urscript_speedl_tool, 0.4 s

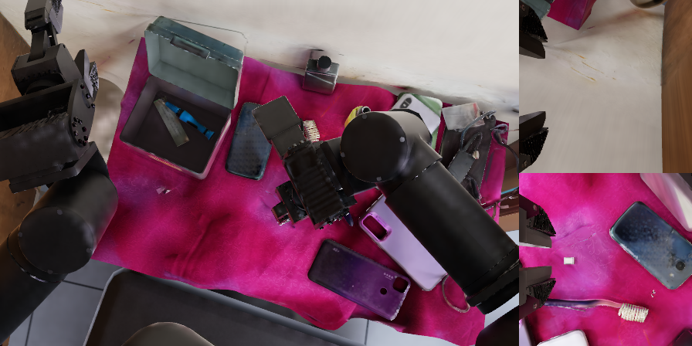R 66 1004 104, -2 100 0, 89 2 45, 22. L -244 799 310, -8 67 74, -27 -73 63, 62. Camera 1060, 0 99 15, 100 0 0

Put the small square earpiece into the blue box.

speedl(in_tool([0.003, 0.001, 0.000, 0.00, 0.00, -0.01]), a=5) # right
rq_move(185) # right
speedl(in_tool([0.000, 0.000, 0.000, 0.00, 0.00, 0.00]), a=5) # left
rq_move(64) # left
